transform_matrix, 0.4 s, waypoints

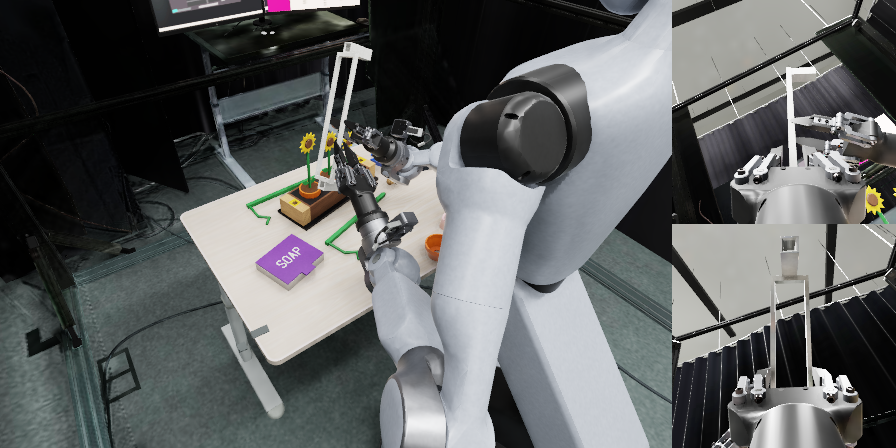R 436 147 372, 2 75 66, 96 16 -22, 56. L 390 171 341, 87 -18 46, 5 -89 -45, 27. Camera -252 611 825, 62 -41 -67, -56 -83 -1
right matrix: 0.268 0.963 0.022 0.436 -0.641 0.161 0.750 0.147 0.719 -0.215 0.661 0.372; gripper: 0.056
left matrix: -0.492 0.053 0.869 0.390 -0.419 -0.889 -0.183 0.171 0.763 -0.454 0.460 0.341; gripper: 0.027

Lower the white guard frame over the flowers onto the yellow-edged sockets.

right matrix: 0.268 0.963 0.021 0.436 -0.640 0.162 0.751 0.147 0.720 -0.215 0.660 0.372; gripper: 0.015
left matrix: -0.494 0.051 0.868 0.401 -0.418 -0.889 -0.186 0.168 0.762 -0.454 0.461 0.348; gripper: 0.026
